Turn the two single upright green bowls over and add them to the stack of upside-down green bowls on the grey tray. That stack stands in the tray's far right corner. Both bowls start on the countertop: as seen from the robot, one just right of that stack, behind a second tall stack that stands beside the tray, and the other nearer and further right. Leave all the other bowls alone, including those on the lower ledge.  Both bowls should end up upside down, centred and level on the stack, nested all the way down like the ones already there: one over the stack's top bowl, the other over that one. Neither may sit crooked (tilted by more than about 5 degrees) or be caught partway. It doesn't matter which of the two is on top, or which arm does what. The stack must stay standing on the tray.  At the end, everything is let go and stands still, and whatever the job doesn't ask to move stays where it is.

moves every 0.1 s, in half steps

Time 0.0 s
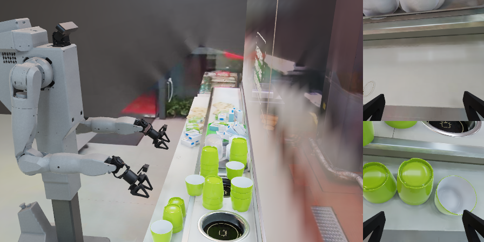C520 R461723609577562484489488401089e311692635 L478724755578563501491513401089e327692760 E500542

R494496505502500500460 L505482491498504496500 E501501
R490490515508498499460 L514458480495506492500
R482488518510498501461 L519438472493508489500
R480484520510498501482 L521430466493510487500
R480484524510498499500 L521428466493512487500
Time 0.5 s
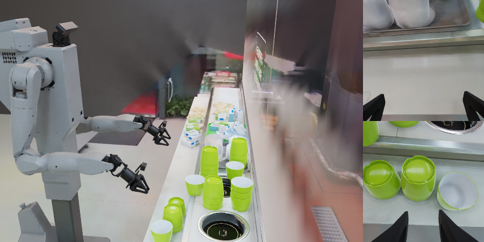C520 R458721611577563487490492401035e309692636 L480714750581558494486509401089e327692760 E500542

R479482528514498499500 L523424465492512485500
R475482529516498500500 L525424467492510485500
R473480529514496501500 L525424465493510487500
R482484522510498499500 L517448472495508490500
R480484520510498499500 L517446474495508488500
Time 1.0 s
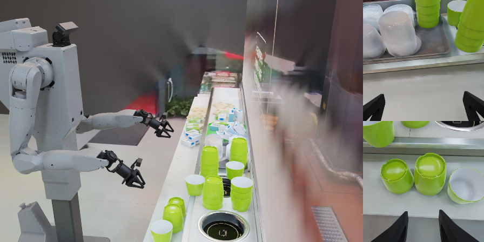C520 R453717616577563494492501400035e304692638 L484699743586549485480505402089e331692761 E500542

R476482525514498501500 L517438472493510489500
R473478529514496501500 L520428464491512487500
R482486522510498499500e482498498 L517442474495508488500
R486488518508498499500 L518446478495508490500
R487488513508498499500 L513450474495508490500
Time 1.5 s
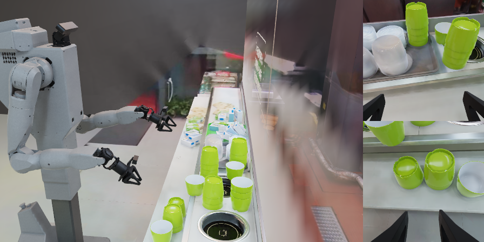C520 R448714621577564501493510401035e300692639 L488686737588540476473502404089e335692761 E500542

R487488513508498499500 L514448476495508490500
R490488515506498499500 L514452476495508490500
R491490511506500499500 L512460481497506492500
R495494511 L509476489
R495494511e493498487 L507482489498504496500
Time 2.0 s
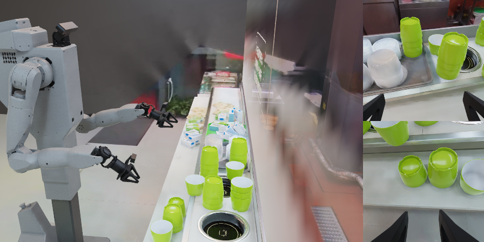C520 R446712622577564504493514401035e298691639 L489679734589535471469500405089e338691761 E500542

R495494511504498502500e492498481 L505480489
R495494507 L507478489
R496492504504498500500 L507476489498502496500e513496513
R497492508 L507478487497504494500e511496513
R495494509 L505480491500504496500
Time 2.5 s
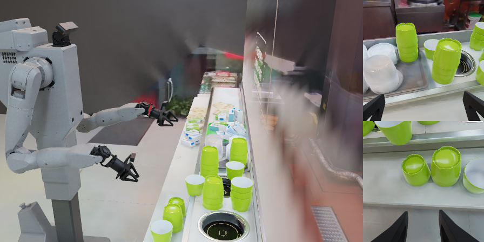C520 R445712623577564505494515401035e297691637 L490676731589533468467499406089e339691762 E500542

R495496509e492498485 L506484495
R499496506e494498484 L506486495
R500496502 L504490498
R500494502 L504494498
R500496504 L504494498
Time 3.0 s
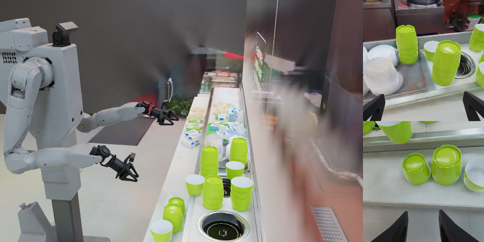C520 R444712624576565506494515401035e296691635 L491674731589532468467499406089e340691763 E500542

R500496504 L502494500
R500496504
R500496504
R500496504
R500498504
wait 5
B505501500
B510502500
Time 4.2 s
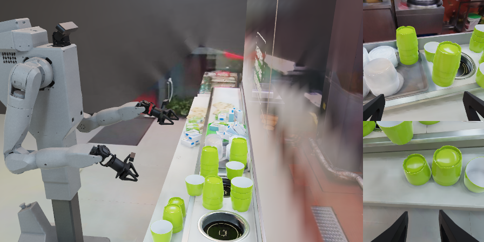C520 R444711624576564506495516401035e296691635 L491673731589532468467499406089e341691763 E500542

B515503500
B518504500
B519505500
B520506500
B520506500
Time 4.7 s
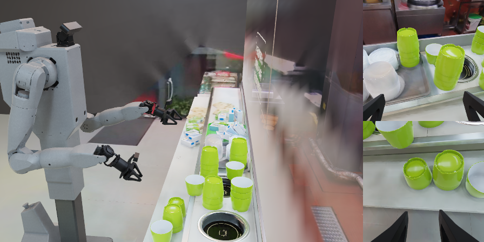C520 R449711624576564506495516401035e301691636 L497673731589532468467499406089e346691763 E500542

B520506500
B520506500
B519506501
B519505500
B519505500
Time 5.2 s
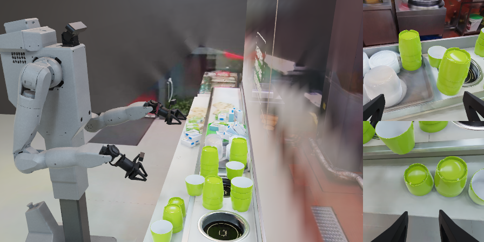C520 R455711625576564506495516401035e307691636 L502673732589532468467499406089e352691764 E500542

B520505500
B520505500
B520506500
B520506500
B520506500
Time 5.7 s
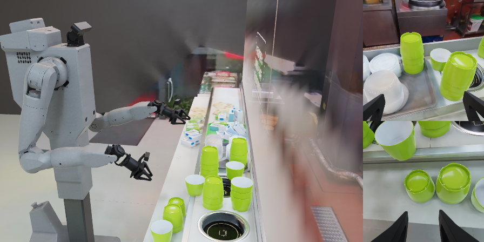C520 R461711626576564506495516401035e313691637 L509673733589532468467499406089e358691765 E500542

B520506500
B520505500
B519505500
B519505500
B519506500
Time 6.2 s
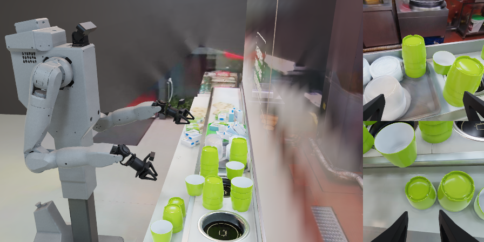C520 R468711627576564506495516401035e320691638 L516673733589532468467499406089e365691765 E500542

B520506500
B520506500
B520506500
B520505500
B520505500
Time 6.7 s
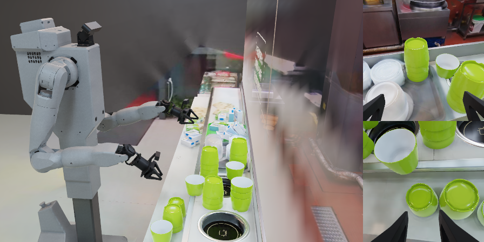C520 R474711627576564506495516401035e326691639 L521673734589532468467499406089e371691766 E500542

B519505500
B519505500
B519506500
B520506500
B520506500
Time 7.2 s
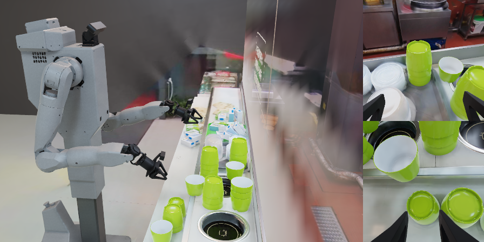C520 R481711628576564506495516401035e333691639 L528673735589532468467499406089e377691767 E500542

B520506500
B520505500
B520505500
B520505500
B520505500
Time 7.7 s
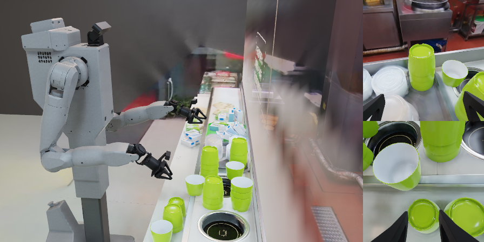C520 R487711629576564506495516401035e339691640 L535673736589532468467499406089e384691768 E500542

B519506500
B519506500
B519506500
B520506500
B520505500
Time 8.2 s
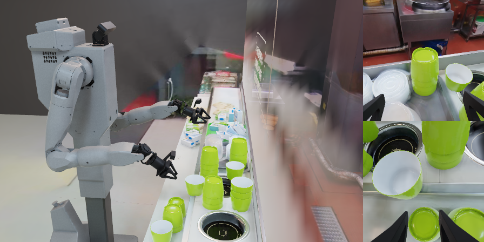C520 R494711630576564506495516401035e346691641 L541673737589532468467499406089e390691768 E500542

B520505500
B520505500
B520506500
B519506500
B519506500
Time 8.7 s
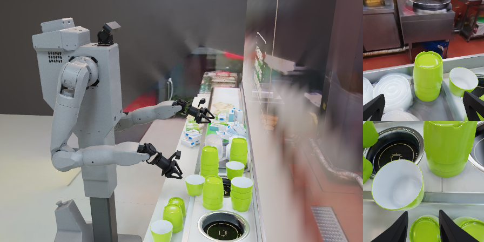C520 R500711630576564506495516401035e352691642 L547673737589532468467499406089e397691769 E500542

B519506500
B520505500
B520505500
B520505500
B520505500
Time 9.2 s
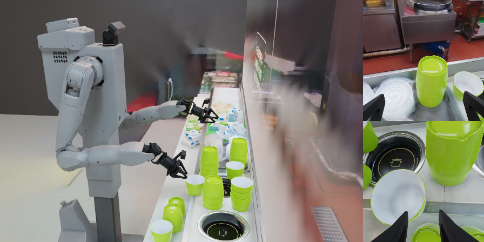C520 R506711631576564506495516401035e358691642 L554673738589532468467499406089e403691770 E500542

B520506500
B515505500
B510504500
B505502500
hold
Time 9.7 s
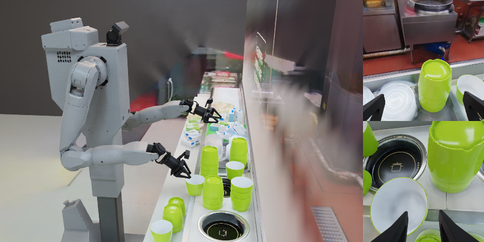C520 R511711632576564506495516401035e363691643 L558673738589532468467499406089e407691770 E500542

hold
hold
R506508499502504504500
R510516501503508508500
R519528506503514514500
R525536507504516516500
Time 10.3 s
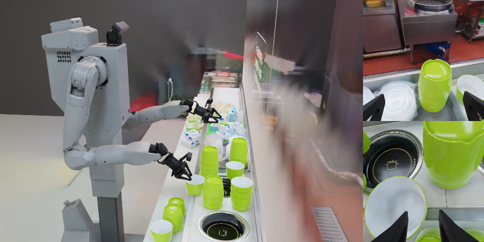C520 R512715632572569502487517402035e366692648 L558673738589532468467499406089e407691770 E500542

R529538511505514514500e545506526
R527536507503510510500e534504502
R518528498501504506500
R513524493
R512520495
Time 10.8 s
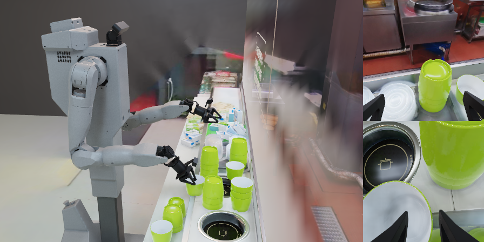C520 R517723634568573500480518404035e373692651 L558673738589532468467499406089e407691770 E500542

R510520497
R508514497e505500467
R508510495e502500462
R505512491
R507514485
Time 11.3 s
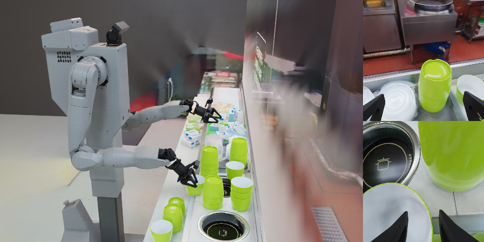C520 R519726634568573500480518404035e374692646 L558673738589532468467499406089e407691770 E500542

R508514495
R504506498498502502464e504500479
R502502500498500500464e502500480
R502498496498498500479
R501500490498500500493
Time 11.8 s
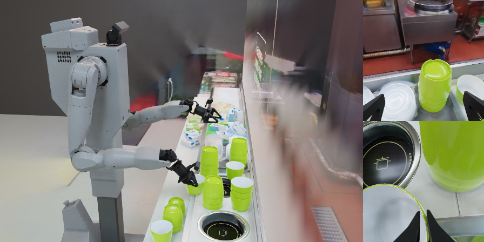C520 R520728634568574500480518404007e375692644 L558673738589532468467499406089e407691770 E500542

R501500494498502500493
R500500496498500500493
R500500496
R502500496
R499500494
R499500494
R502500496
R500500496
R499498494
R501498494
R500500496
hold
R500500496
R500502496
R500500496
R500500496
R500500496
R500500496
R500500496
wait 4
R500484504500500496493 L502498496494500501500
R499466508499500492493 L501496490488502503500
R495442515505500485493 L502492484481502506500
